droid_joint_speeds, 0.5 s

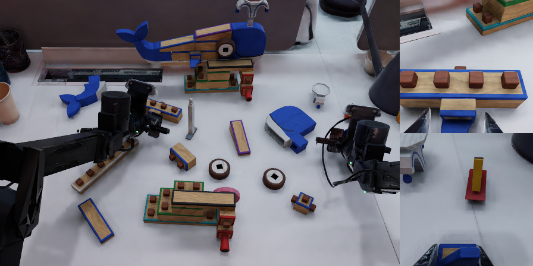R joints -7 130 73 29 4 2, 584 -378 19, 86 -16 -49, -18 -98 0, 31. L joints -13 138 96 14 6 6, 625 129 40, 81 -32 -49, -38 -93 -1, 45. Camera 6 2 707, 64 0 -77, 1 -100 1

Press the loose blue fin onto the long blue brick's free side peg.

[0.00, 0.00, 0.00, 0.00, 0.00, 0.00, 0.79, -0.01, 0.09, 0.13, -0.04, 0.00, 0.00, 0.49]
